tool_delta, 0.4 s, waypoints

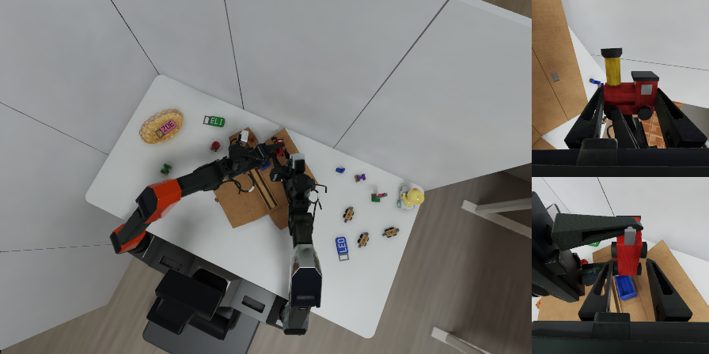R 47 917 267, -31 32 90, 93 30 21, 38. L 43 908 286, 84 31 45, 28 -95 14, 51. Camera 1103, 0 98 20, 100 0 0

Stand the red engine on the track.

R494495501501500501480 L500500500500501500488
